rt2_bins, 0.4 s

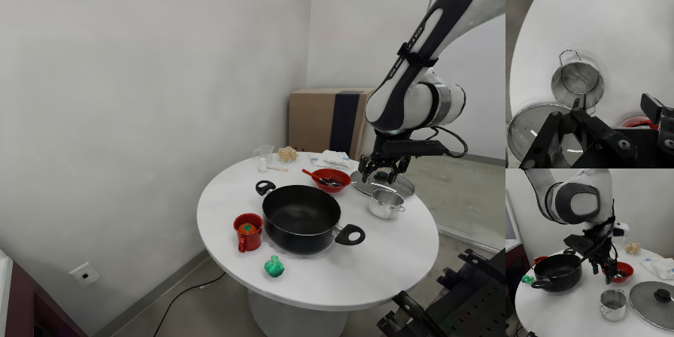R 471 -176 135, 1 -1 -100, 47 88 0, 70. Camera 137 403 501, 82 -33 -47, -40 -91 -7

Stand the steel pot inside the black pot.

0 128 127 128 128 128 128 42
